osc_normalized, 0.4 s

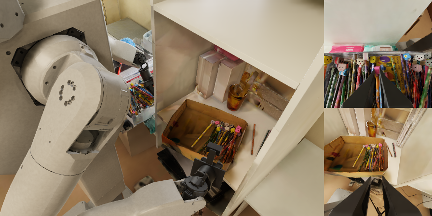R 287 -379 342, 85 18 -50, 25 -96 9, 26. L 511 163 161, -7 -62 -78, -99 11 0, 12. Camera -124 -527 1053, 48 48 -73, 70 -71 0

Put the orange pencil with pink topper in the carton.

[0.000, 0.000, 0.000, 0.000, 0.000, 0.000, 0.39, -0.020, -0.025, 0.073, -0.117, 0.016, -0.007, 1.00]
